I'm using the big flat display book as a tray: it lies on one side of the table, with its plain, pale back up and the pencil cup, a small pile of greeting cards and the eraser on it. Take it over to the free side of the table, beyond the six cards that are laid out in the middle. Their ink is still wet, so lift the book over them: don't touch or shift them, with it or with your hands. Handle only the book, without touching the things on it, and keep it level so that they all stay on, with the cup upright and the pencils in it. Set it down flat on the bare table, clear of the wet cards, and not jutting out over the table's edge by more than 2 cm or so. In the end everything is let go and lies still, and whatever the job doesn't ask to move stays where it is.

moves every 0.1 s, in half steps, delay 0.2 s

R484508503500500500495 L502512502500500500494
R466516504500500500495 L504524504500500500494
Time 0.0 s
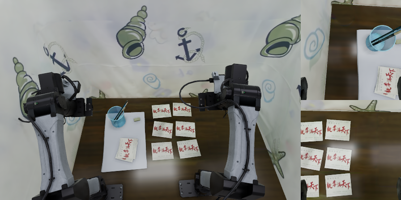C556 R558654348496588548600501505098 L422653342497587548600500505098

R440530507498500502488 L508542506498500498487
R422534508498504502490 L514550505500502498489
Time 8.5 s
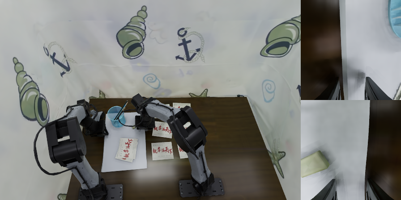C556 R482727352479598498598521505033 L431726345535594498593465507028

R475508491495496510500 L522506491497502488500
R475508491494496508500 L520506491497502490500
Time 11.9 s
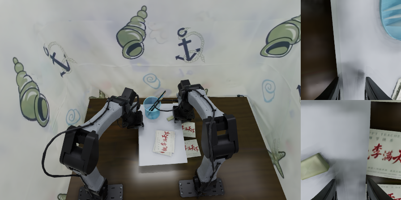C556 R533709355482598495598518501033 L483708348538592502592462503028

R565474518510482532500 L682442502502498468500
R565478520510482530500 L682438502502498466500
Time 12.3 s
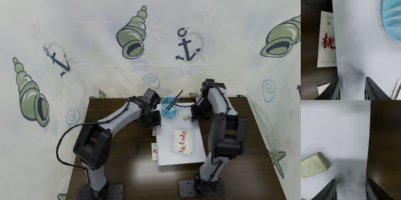C556 R555709356481598494598519502033 L505709349540591503591460505028

R571482522512482527500 L686430500506500466500
R569484522512482527500 L682428498504500466500
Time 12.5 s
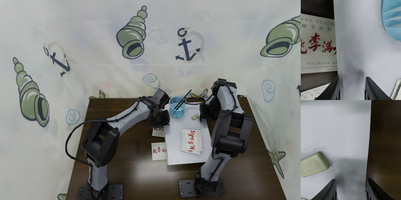C556 R566709356481598494598519503033 L516709349542591503590458506028

R571484522511484525500 L682428496504500466500
R569486524511484525500 L678426494506500468500
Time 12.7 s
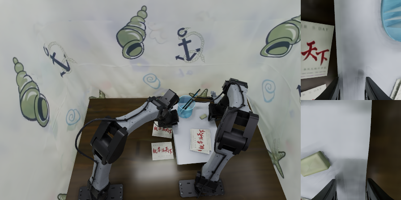C556 R577709357481598493598520504033 L527709350544590504589456507028

R567488524511484525500 L674426490506500470500
R555496523511484525500 L662430489506500470500
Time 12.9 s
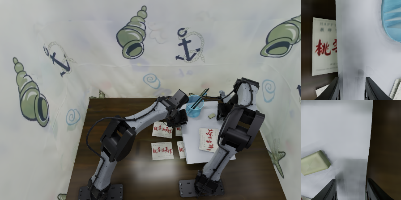C556 R588708358480598493598520505033 L538709351546589504588454508028

R545502522511486523500 L652436490506500470500
R527516523511488523500 L634450491506502472500
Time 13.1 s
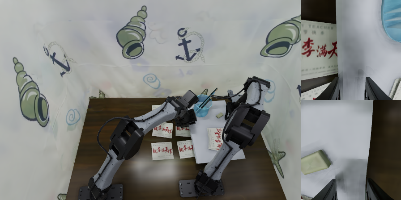C556 R598708359480598493598521506033 L549710351547588505587452509028

R517528523511488521500 L622460491507502474500
R499542518507490524500 L606466490509504473500
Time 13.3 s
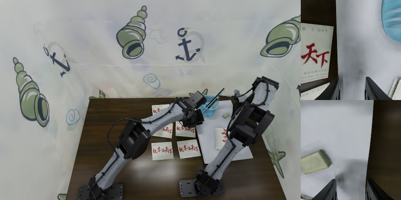C556 R607710359480598494598520508033 L557711351549587505587451510028

R487550517507490524500 L596468491510504471500
R467554512505492526500 L576474490509504473500
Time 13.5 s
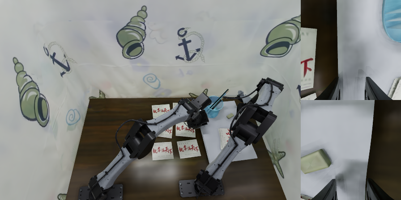C556 R612713360480598494597520509034 L563715351549587505587451511028

R452556507503494526500 L561480487509504477500
R442552501502496528500 L551476485507506480500
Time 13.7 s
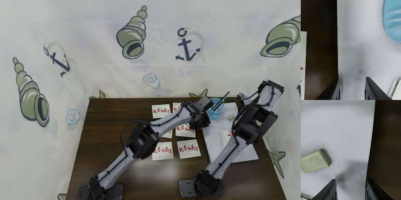C556 R615718360480598494597521510034 L566720351549587505586451512028

R438548497500496530500 L547482481507506480500
R444542497499496526500 L541498482505506484500
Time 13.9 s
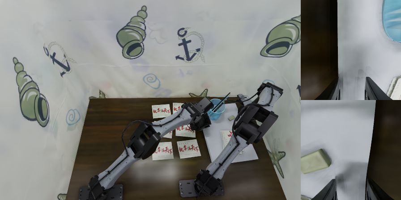C556 R616722361481598495597519512034 L567722352550587506586450512028

R448536499501498524500 L533510480503506488500
R460528504503498518500 L513516483500504496500
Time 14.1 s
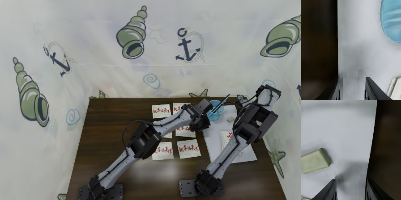C556 R617725360481598494597519512034 L567725352550586506585449512028

R471522512505498514500 L493526486496500506500
R468516510503498514500 L493526486496502506500
